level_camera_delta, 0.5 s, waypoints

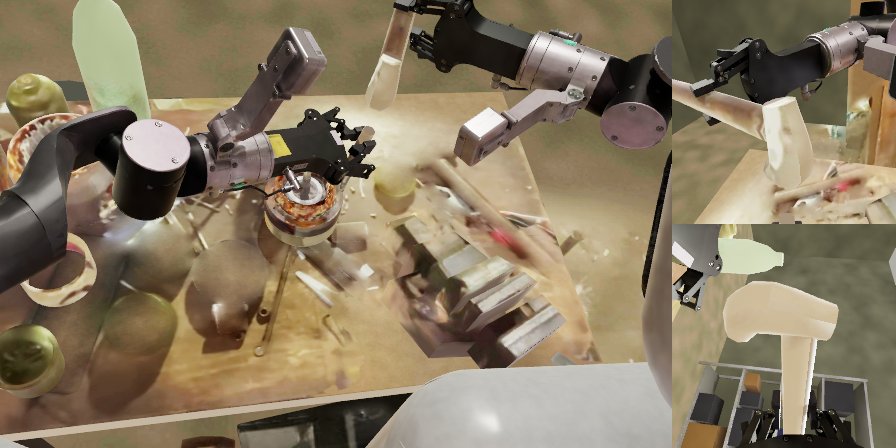R 133 398 528, -86 12 49, -13 -99 1, 25. L 98 511 444, 83 28 48, 47 9 -88, 14. Camera 689, 11 84 53, 99 -13 0

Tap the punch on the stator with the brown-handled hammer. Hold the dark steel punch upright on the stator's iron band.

R500556501500500496475 L501511501500500500486
